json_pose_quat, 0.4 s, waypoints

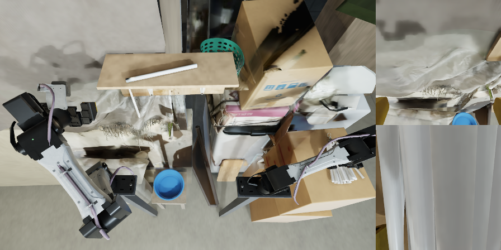R 150 -769 398, -2 -9 -100, 4 -100 9, 86. L 190 361 877, 82 1 -57, 2 -100 1, 94. Camera -179 -14 1461, 46 1 -89, 2 -100 -1
{"right": {"position": [0.150, -0.769, 0.398], "rotation": [0.045, 0.999, 0.021, -0.012], "gripper": 0.086}, "left": {"position": [0.190, 0.361, 0.877], "rotation": [0.002, -0.886, -0.011, -0.464], "gripper": 0.094}}

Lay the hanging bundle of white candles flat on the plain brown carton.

{"right": {"position": [0.159, -0.783, 0.413], "rotation": [0.069, 0.997, 0.035, -0.005], "gripper": 0.087}, "left": {"position": [0.191, 0.361, 0.877]}}
